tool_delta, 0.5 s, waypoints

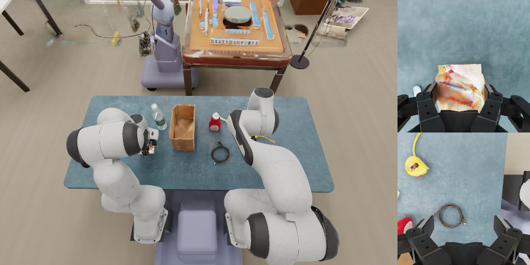R 232 924 498, 1 100 -5, -2 -5 -100, 85. L -329 1171 563, -3 100 -1, -1 -1 -100, 59. Camera 1224, -1 87 50, 100 1 0

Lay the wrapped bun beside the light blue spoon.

L495503525501501500460
